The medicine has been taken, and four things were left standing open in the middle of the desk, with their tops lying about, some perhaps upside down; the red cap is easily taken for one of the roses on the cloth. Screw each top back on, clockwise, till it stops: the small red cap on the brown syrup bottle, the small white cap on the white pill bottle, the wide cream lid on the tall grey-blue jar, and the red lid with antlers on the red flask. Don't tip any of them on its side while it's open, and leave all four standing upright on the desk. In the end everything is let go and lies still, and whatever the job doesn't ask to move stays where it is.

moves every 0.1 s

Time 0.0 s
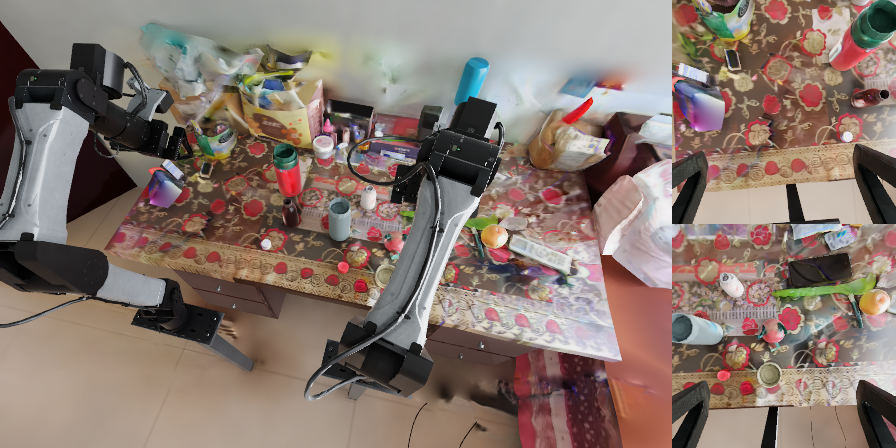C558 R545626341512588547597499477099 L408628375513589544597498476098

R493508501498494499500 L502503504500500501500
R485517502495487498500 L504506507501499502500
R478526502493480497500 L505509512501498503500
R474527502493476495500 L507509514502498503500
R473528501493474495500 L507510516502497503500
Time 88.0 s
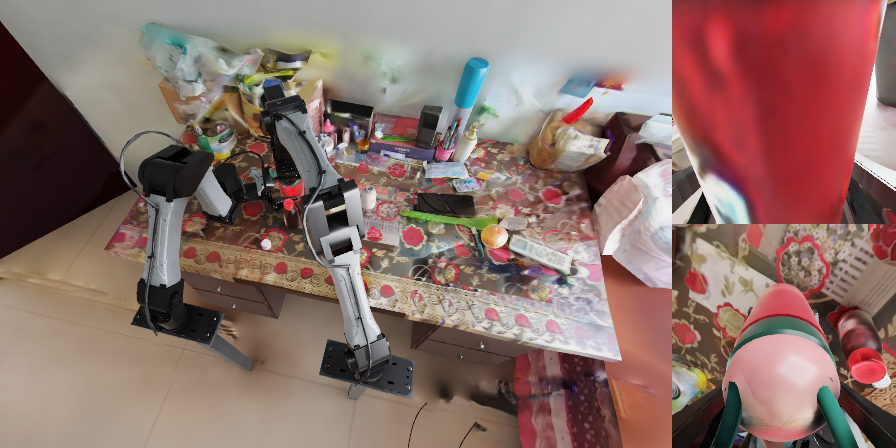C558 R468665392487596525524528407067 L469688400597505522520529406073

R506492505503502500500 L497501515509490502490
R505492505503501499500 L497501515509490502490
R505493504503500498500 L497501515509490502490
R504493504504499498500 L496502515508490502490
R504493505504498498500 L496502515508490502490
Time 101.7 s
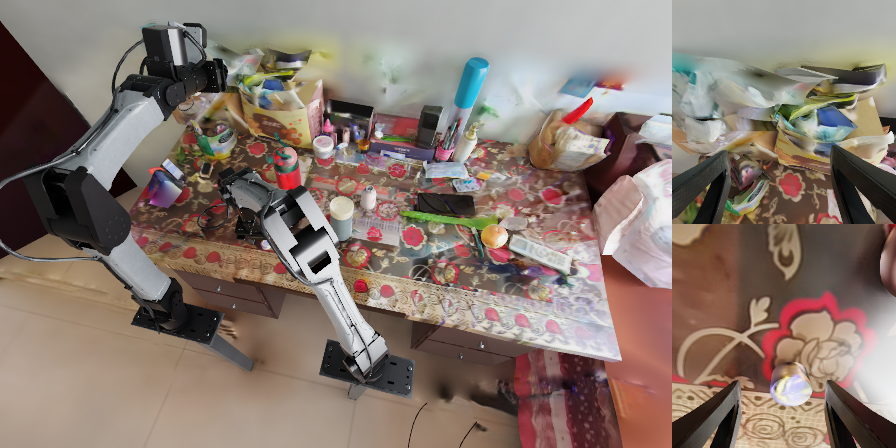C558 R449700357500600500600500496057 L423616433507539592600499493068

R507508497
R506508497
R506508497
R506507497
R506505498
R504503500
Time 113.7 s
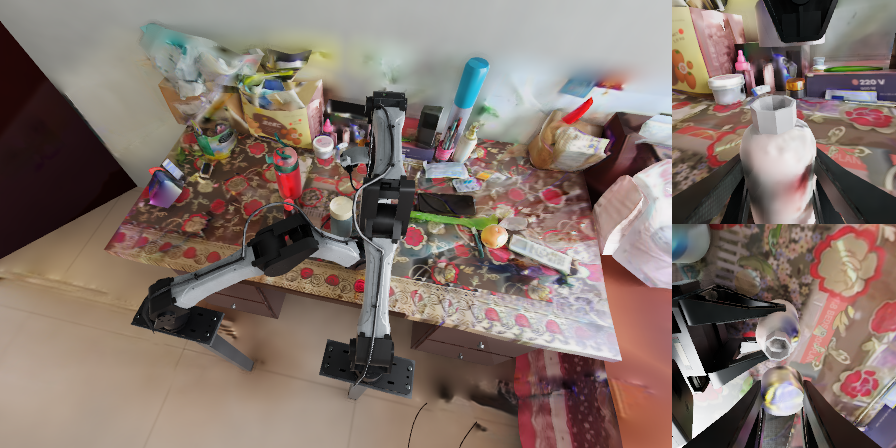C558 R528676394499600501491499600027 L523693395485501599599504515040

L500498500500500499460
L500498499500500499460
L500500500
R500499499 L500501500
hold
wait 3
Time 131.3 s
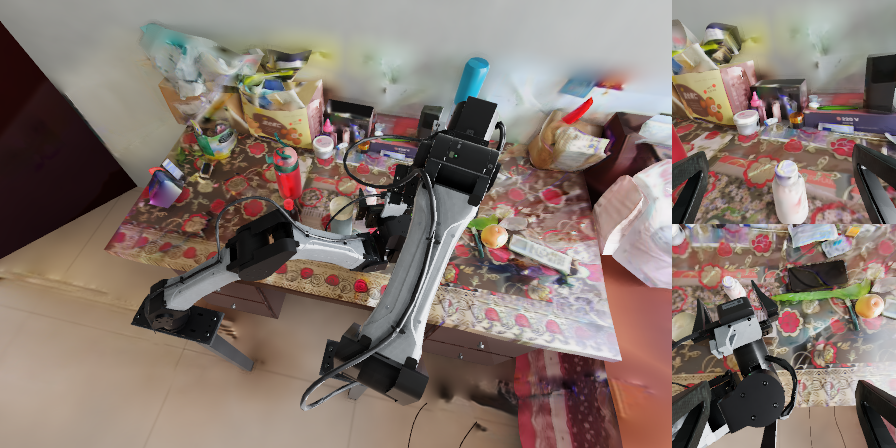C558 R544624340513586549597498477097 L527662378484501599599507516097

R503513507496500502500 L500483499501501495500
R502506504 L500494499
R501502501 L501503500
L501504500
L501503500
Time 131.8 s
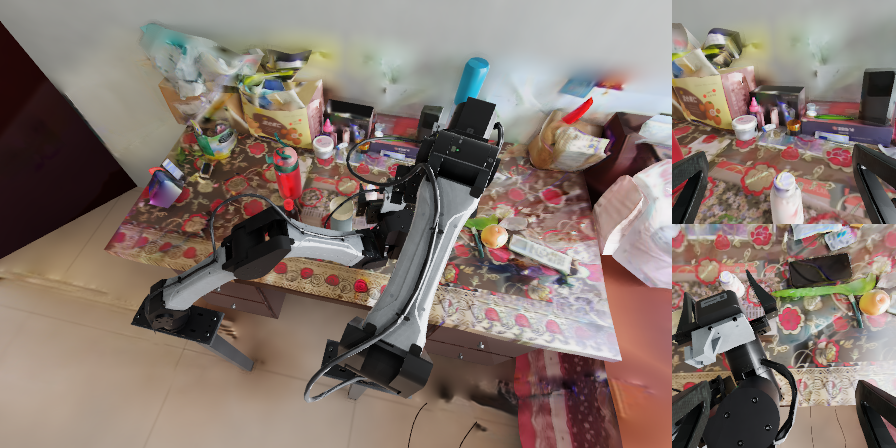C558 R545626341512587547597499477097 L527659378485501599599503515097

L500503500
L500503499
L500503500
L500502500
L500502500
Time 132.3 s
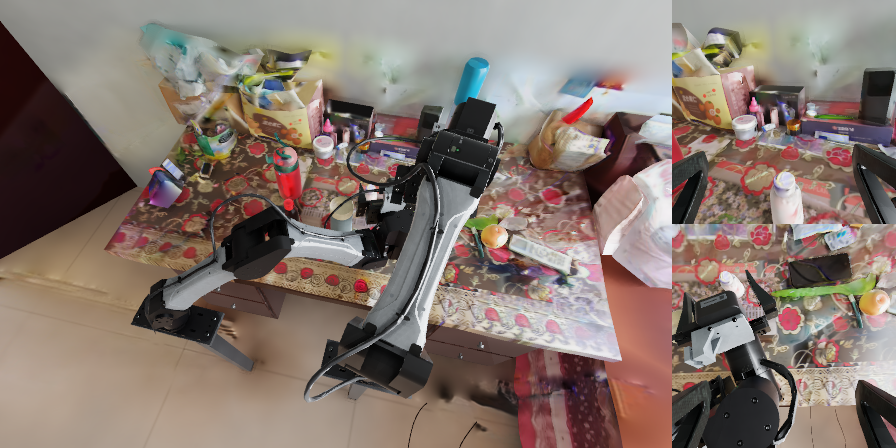C558 R545626341512587547597499477097 L527659378485501599599503515097

L500502500
L500502500
L500502500
L500502500
hold
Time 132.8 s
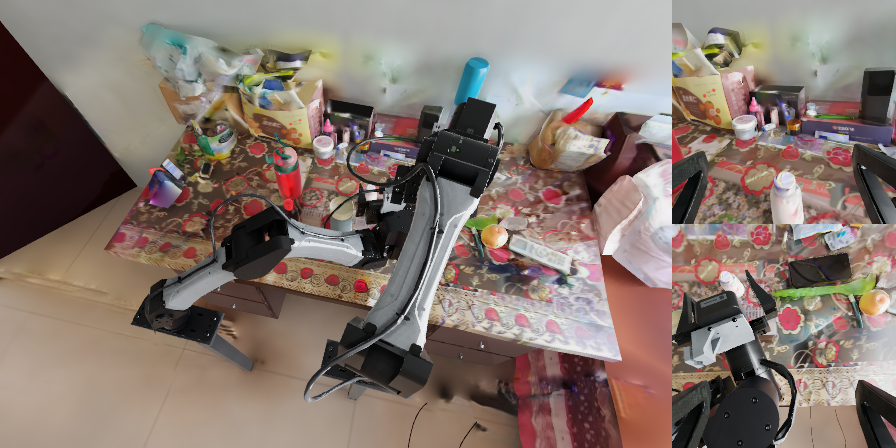C558 R545626341512587547597499477097 L526659378485501599599503515097

done
